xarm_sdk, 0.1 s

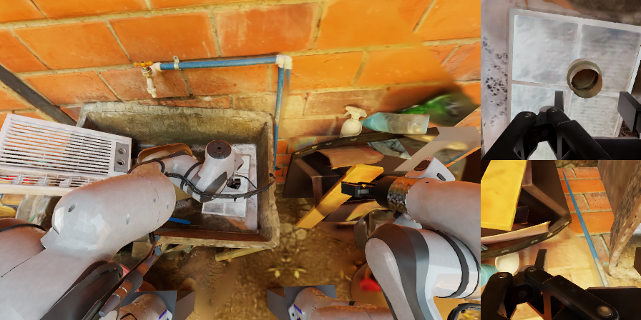R 347 -361 401, 48 -1 -88, 0 100 -1, 89. L 439 33 107, 0 0 -100, 0 100 0, 61. Camera 143 8 950, 46 -5 -89, -3 -100 5
right.set_servo_cartesian([347.3, -360.7, 401.2, -179.2, 28.9, -179.4])
right.set_gripper_position(850)
left.set_servo_cartesian([438.6, 33.1, 106.8, -179.8, 0.1, -179.8])
left.set_gripper_position(580)

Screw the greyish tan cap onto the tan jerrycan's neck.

left.set_servo_cartesian([438.5, 34.3, 92.3, -179.9, 0.1, -179.7])
left.set_gripper_position(573)
